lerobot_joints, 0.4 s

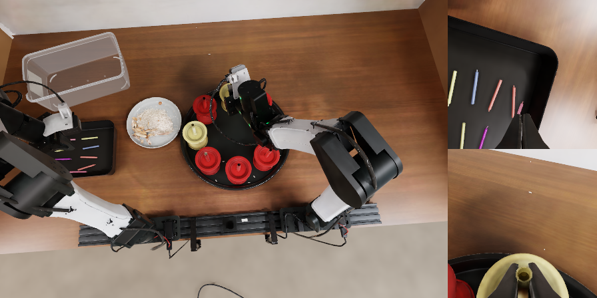R joints 32 100 41 32 9 4, 405 -34 114, 83 32 -45, 36 -93 0, 9. L joints 41 110 95 -91 10 115, 237 423 151, -9 -33 -94, -94 -29 19, 0. Camera -8 11 812, 29 -1 -96, -7 -100 -1
{"right_j1.pos": 31.6, "right_j2.pos": 100.5, "right_j3.pos": 41.1, "right_j4.pos": 31.8, "right_j5.pos": 9.4, "right_j6.pos": 4.3, "right_grip.pos": 10, "left_j1.pos": 40.9, "left_j2.pos": 110.2, "left_j3.pos": 94.6, "left_j4.pos": -91.3, "left_j5.pos": 10.0, "left_j6.pos": 114.8, "left_grip.pos": 0}

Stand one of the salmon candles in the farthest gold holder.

{"right_j1.pos": 32.0, "right_j2.pos": 100.5, "right_j3.pos": 40.9, "right_j4.pos": 31.6, "right_j5.pos": 9.7, "right_j6.pos": 4.3, "right_grip.pos": 4, "left_j1.pos": 40.1, "left_j2.pos": 105.7, "left_j3.pos": 86.0, "left_j4.pos": -81.0, "left_j5.pos": 6.2, "left_j6.pos": 114.9, "left_grip.pos": 26}
